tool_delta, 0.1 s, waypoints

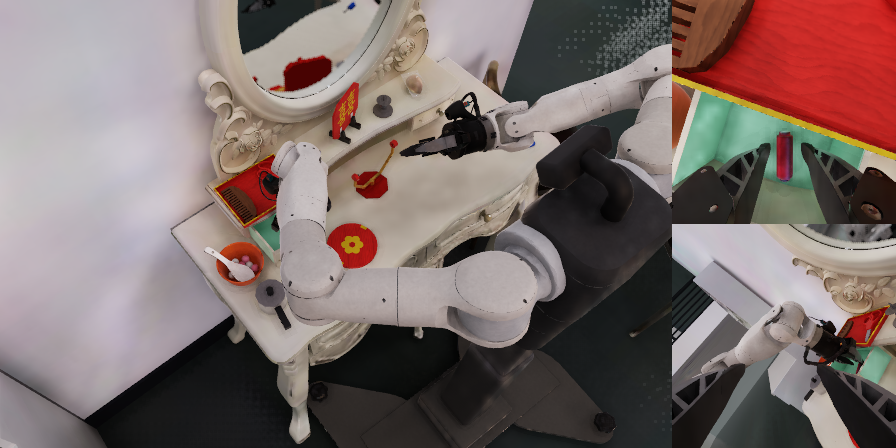R 164 946 759, -93 -9 -35, -28 80 53, 74. L -113 1173 722, -15 98 10, 54 0 84, 33. Camera 1357, 0 85 52, 100 0 0

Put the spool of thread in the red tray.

R500500500500500500501 L500500507501501501501
